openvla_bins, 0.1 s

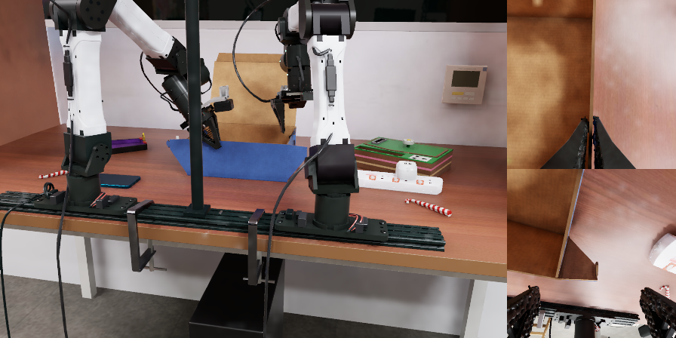R 117 -102 1067, 6 99 11, 99 -7 12, 84. L -93 -63 1093, 56 81 15, -19 30 -93, 3. Camera 367, 1 -95 -31

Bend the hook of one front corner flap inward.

127 127 126 130 140 132 251 128 128 128 128 128 128 0
